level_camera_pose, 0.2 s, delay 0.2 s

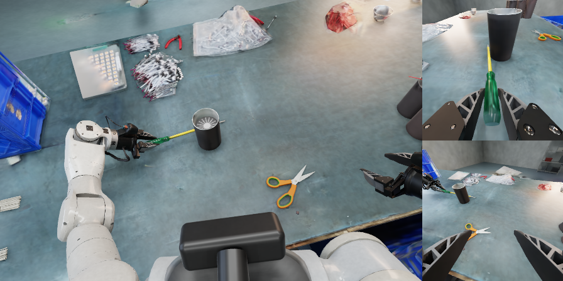R 378 632 293, -39 59 71, 88 0 48, 82. L -287 844 524, 72 63 28, 34 3 -94, 25. Camera 914, -7 85 52, 100 8 0
R594658323461559571588500548082 L428711381572563528534503406025

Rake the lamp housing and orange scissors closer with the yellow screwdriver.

L436711375576563514518500402000
